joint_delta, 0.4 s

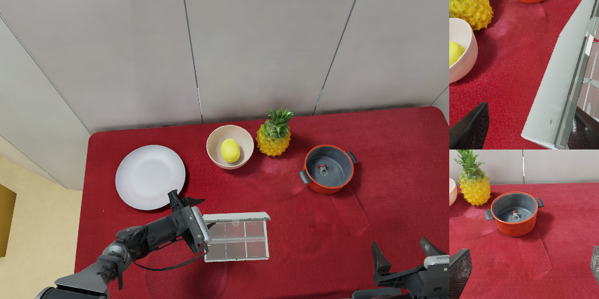R joints 5 -1 -26 -5 58 3, 122 -316 266, 89 0 -46, 0 -100 0, 100. L joints -13 89 -26 71 -38 -22, 272 101 136, 41 -70 -59, -91 -35 -21, 59. Camera 7 54 1024, 45 -2 -89, -9 -100 -2

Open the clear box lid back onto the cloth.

L508542463514472428501
